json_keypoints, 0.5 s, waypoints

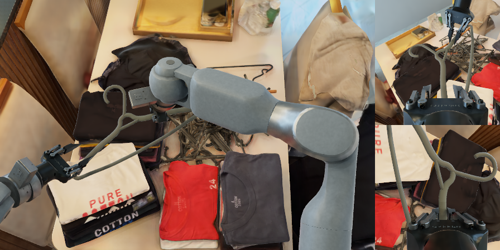R 626 -39 276, 28 16 -95, 96 2 28, 18. L 543 171 317, 52 -60 -60, -83 -51 -20, 48. Camera 98 -4 1227, 44 -12 -89, -26 -97 0
{"right": {"points": [592.7, -58.1, 389.3, 607.7, -39.2, 270.3, 644.0, -38.5, 281.0]}, "left": {"points": [480.9, 243.0, 389.7, 515.3, 153.3, 310.3, 571.5, 188.0, 324.1]}}

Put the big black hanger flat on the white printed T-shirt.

{"right": {"points": [594.4, -57.5, 393.1, 618.7, -38.0, 276.7, 637.9, -37.7, 282.5]}, "left": {"points": [480.9, 243.0, 389.5, 515.4, 153.3, 310.3, 571.2, 187.8, 323.9]}}
